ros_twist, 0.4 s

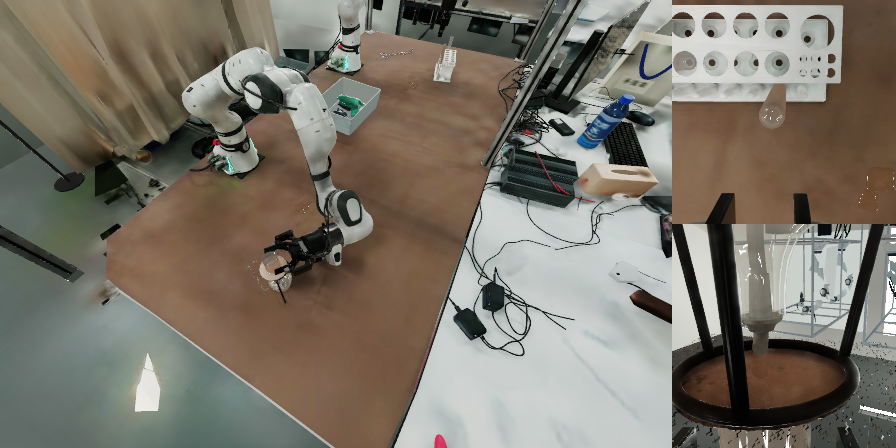R 510 -925 167, -48 -86 15, 88 -48 0, 75. L 489 690 232, -1 -1 -100, 25 -97 1, 35. Camera 857 -1136 850, -30 50 -81, 87 50 -1

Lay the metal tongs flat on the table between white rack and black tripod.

right_twist: {linear: {x: 0.042, y: 0.075, z: 0.032}, angular: {x: 0.00, y: 0.00, z: 0.00}}
right_gripper: {position: 0.075}
left_twist: {linear: {x: -0.177, y: 0.138, z: 0.005}, angular: {x: -0.12, y: 0.33, z: 0.32}}
left_gripper: {position: 0.035}
